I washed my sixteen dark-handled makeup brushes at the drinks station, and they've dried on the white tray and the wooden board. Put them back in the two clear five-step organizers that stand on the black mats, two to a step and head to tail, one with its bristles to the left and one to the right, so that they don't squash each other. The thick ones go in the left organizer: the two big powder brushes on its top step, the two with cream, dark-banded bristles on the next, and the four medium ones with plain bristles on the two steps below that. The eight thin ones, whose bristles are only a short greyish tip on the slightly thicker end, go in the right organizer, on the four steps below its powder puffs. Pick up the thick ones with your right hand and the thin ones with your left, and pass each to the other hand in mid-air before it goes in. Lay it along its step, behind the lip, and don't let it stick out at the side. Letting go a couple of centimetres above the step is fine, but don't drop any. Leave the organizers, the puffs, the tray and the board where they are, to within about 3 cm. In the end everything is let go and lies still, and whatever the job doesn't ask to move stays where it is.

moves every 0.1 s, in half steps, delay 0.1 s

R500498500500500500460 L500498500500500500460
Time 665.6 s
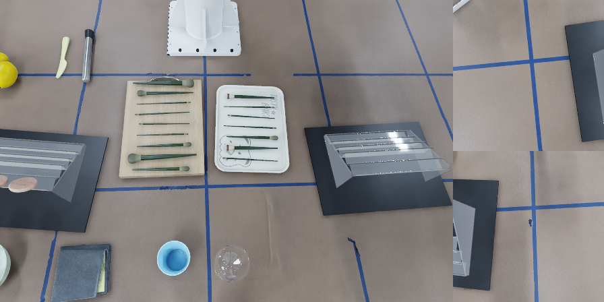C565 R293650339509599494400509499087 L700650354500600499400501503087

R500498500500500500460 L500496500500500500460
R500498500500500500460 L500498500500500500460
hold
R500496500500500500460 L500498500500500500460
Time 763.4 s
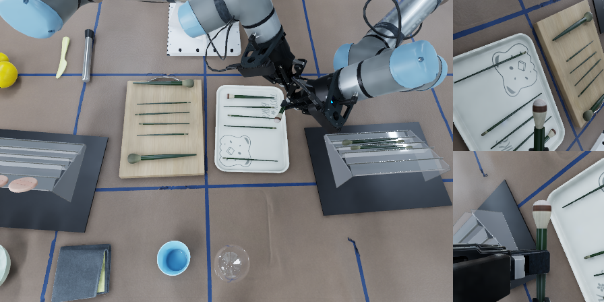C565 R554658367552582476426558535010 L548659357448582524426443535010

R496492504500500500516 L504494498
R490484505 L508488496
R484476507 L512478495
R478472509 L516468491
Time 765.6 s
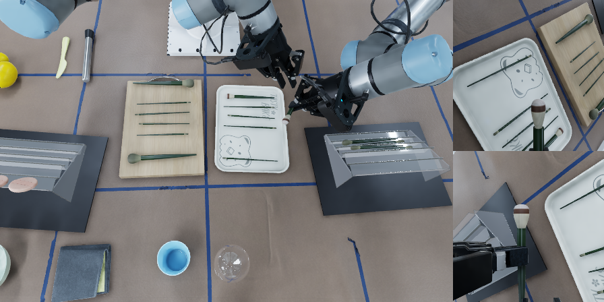C565 R551654368552582476426557535028 L553658354450584520426447542010

L611580449431536477491
L631580442425544470491
L647574439422550462491
L661564438420556454491
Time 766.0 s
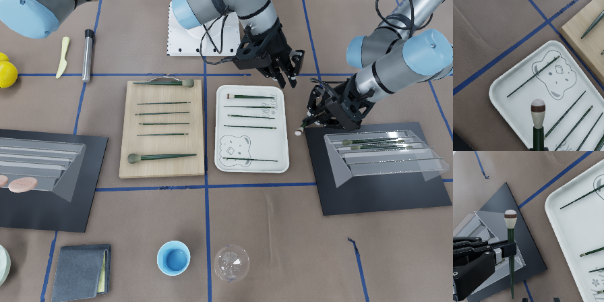C565 R551654368552582476426558535028 L566667348459591502430467564010

L671552438421558446491
L677536441423560440491
L677522445429560436491
L673506451435558433491
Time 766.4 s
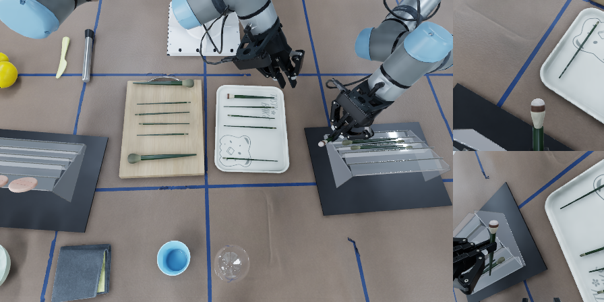C565 R551653368552582476426558535028 L586674340477595478445506583010

L662494458443554433491
L646484465451550435491
L625478474461542442491
L601476481468534452491
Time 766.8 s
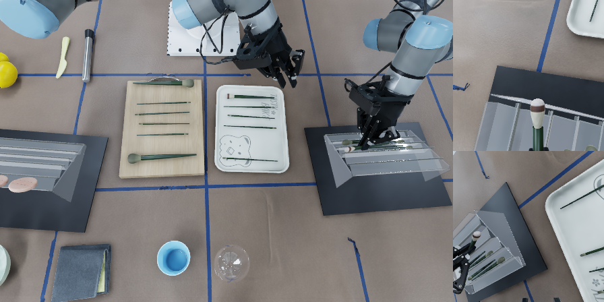C565 R551653368552582476426558535028 L606674334495590458471539587010

L573480488478524465491
L546486492487516477491
L526492495493510486491
L512496499496504492491
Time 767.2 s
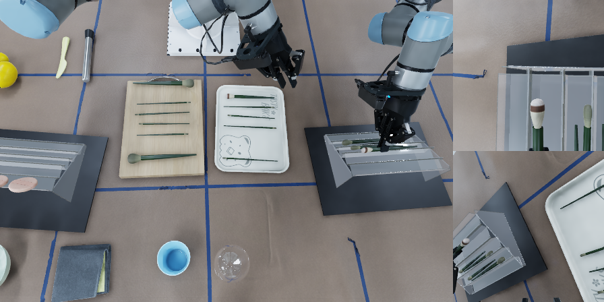C565 R551653368552582476426558535028 L616671333504586448489552585010

L504498500
hold
hold
hold
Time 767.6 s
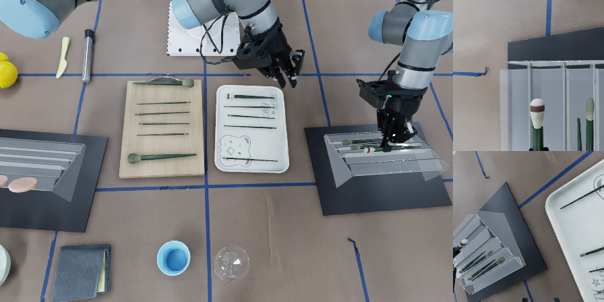C565 R551653368552582476426558535028 L618671332506585447491553584010

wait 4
R500504500502502500500
R500512504506508502500
R498528510514516505500
R495544520524526505500
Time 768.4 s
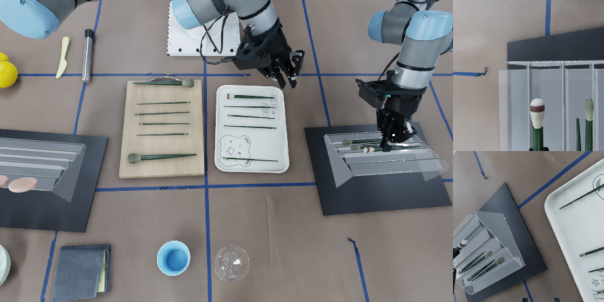C565 R551654368552582476426557536028 L617671333506585447491553584010

R493562530532536508500
R490578540540546510500
R486592545545556512500
R479600553549564516500
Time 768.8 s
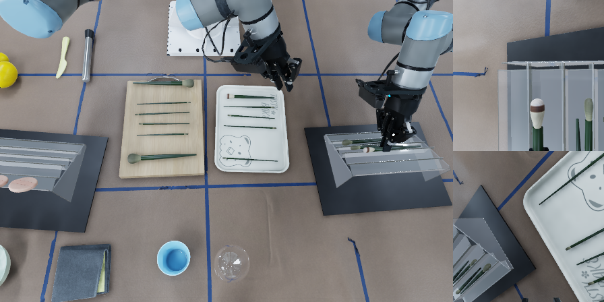C565 R550661371546586479431550553028 L617671333506585447491553584010

R475606557551572519500
R471608561549576520500
R467608564547580522500
R465604564545580524500
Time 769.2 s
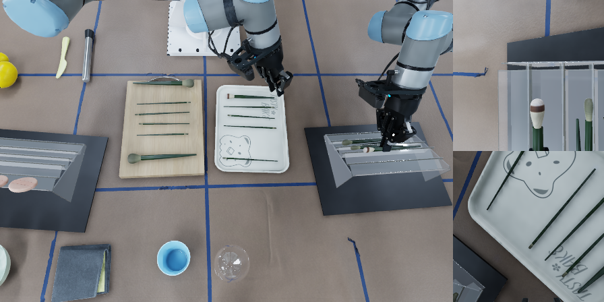C565 R547673377534593486447531579028 L617671333506585447491553584010

R463596564541580526500
R463588562537576526500
R465578558531570524500
R469566553525562521500
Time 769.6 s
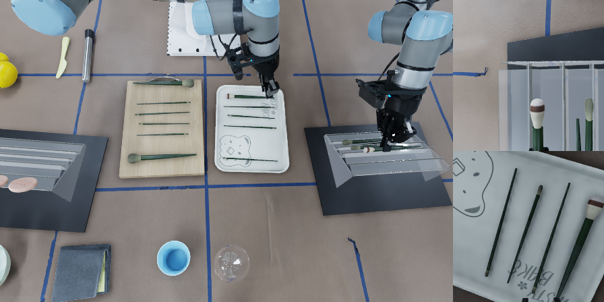C565 R542685384521598493475512596028 L617671333506585447491553584010

R474552543519550519500
R480538533513538515500
R489524523510524508500
R493514516506514504500
